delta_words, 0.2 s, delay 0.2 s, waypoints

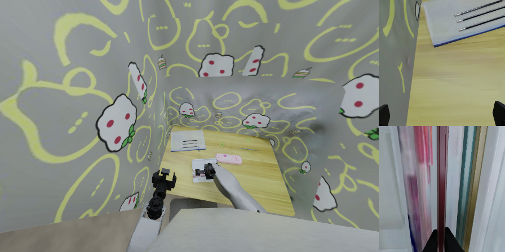R 156 895 180, 0 100 6, -7 -6 100, 6. L -135 717 146, 4 59 81, 98 15 -16, 89. Base. Camera 910, 1 82 58, 100 -1 0

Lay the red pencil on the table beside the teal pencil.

R up 5 near 1 tipright 1 close 6 L right 0 tipaway 0 B500500500
